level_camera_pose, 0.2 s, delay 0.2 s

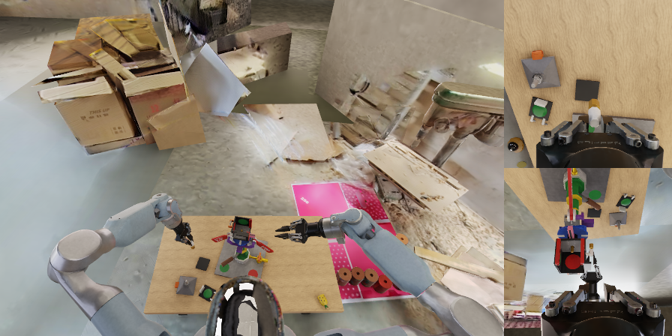R 121 896 476, -85 50 15, -18 -2 -98, 22. L -262 1126 544, 25 97 -5, 17 1 99, 18. Camera 1676, 2 74 68, 100 -2 0
R530724369415550515482498402022 L435781386525597495517501599018

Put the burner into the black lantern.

L450759387525597495518500598000
